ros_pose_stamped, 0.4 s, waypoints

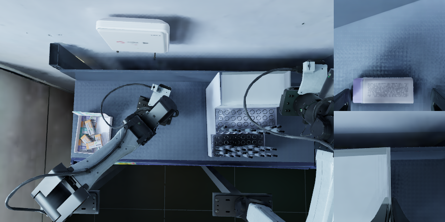R 372 -371 240, 47 0 -88, -1 -100 0, 3. L 358 -5 15, 46 -13 -88, -30 -95 -2, 79. Camera 266 -53 900, 8 2 -100, 1 -100 -2
right_pose: {position: {x: 0.3724, y: -0.3706, z: 0.2396}, orientation: {x: 0.970, y: -0.003, z: 0.242, w: 0.001}}
right_gripper: {position: 0.0031}
left_pose: {position: {x: 0.3583, y: -0.0053, z: 0.0149}, orientation: {x: 0.958, y: -0.151, z: 0.243, w: 0.029}}
left_gripper: {position: 0.0794}

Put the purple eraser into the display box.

right_pose: {position: {x: 0.3719, y: -0.3711, z: 0.2388}, orientation: {x: 0.971, y: -0.007, z: 0.240, w: 0.002}}
right_gripper: {position: 0.0003}
left_pose: {position: {x: 0.3630, y: -0.0043, z: 0.0149}, orientation: {x: 0.958, y: -0.145, z: 0.246, w: 0.033}}
left_gripper: {position: 0.0805}
